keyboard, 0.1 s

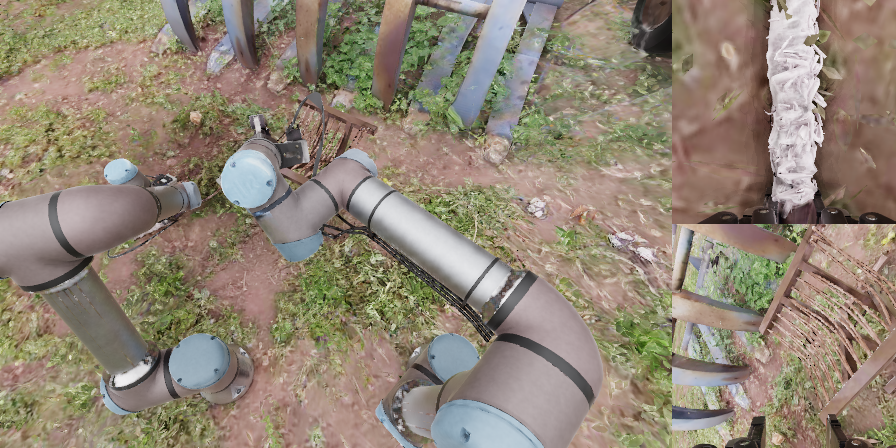R -165 587 555, -10 60 80, 13 80 -58, 45. L -598 1052 656, 2 99 14, -50 -11 86, 23. Camera 1075, -2 86 51, 100 2 0

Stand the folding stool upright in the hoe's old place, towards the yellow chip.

R> x1 L> r3 w1 x23
